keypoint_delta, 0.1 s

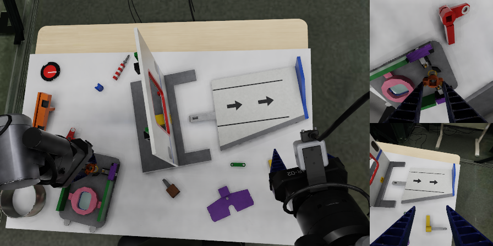R 119 655 85, -17 67 73, 97 0 23, 57. L -351 806 67, 1 100 0, 60 -1 80, 37. Camera 856, -13 97 21, 99 13 0

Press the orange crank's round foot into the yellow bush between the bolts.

R500500500495500499504500501 L499506499477500470521499530
